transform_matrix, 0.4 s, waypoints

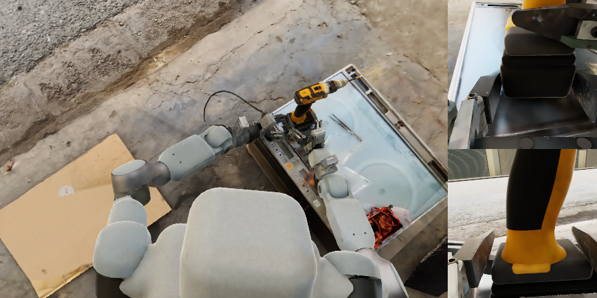R 576 -203 264, 91 41 -2, 41 -91 -2, 77. L 554 -189 211, 40 -88 -27, -89 -44 10, 61. Camera -5 30 1480, 33 1 -94, 8 -100 1
right matrix: 0.023 0.411 0.911 0.576 -0.012 -0.911 0.412 -0.203 1.000 -0.020 -0.016 0.264; gripper: 0.077
left matrix: 0.207 -0.893 0.401 0.554 -0.197 -0.439 -0.877 -0.189 0.958 0.102 -0.266 0.211; gripper: 0.061

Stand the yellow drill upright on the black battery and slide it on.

right matrix: 0.023 0.416 0.909 0.570 -0.011 -0.909 0.416 -0.204 1.000 -0.020 -0.017 0.266; gripper: 0.078
left gripper: 0.022
